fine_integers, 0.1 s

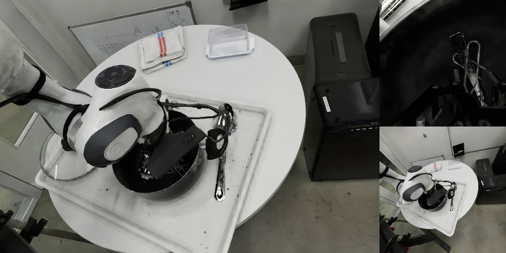R 515 -115 29, 0 1 -100, -94 35 0, 34. Camera 358 -449 615, 38 48 -79, 48 -83 -27
51549,-11511,2907,-17855,25841,91,3362

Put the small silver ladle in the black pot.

51657,-11333,3795,-17868,25856,122,3386
